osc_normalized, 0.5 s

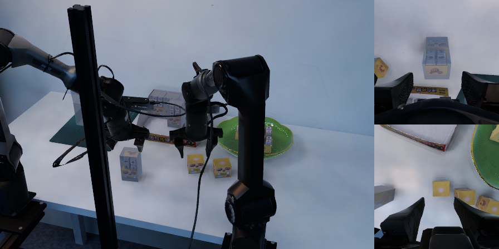R 283 -103 77, 18 7 -98, 35 -94 0, 65. L 200 67 124, 42 3 -91, -9 100 0, 71. Camera -732 -358 803, 82 23 -52, 26 -96 0

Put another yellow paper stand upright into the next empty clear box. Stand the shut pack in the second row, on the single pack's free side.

[0.084, 0.005, -0.242, 0.000, 0.007, 0.027, -0.31, 0.118, 0.016, -0.257, 0.013, 0.004, 0.016, -0.43]
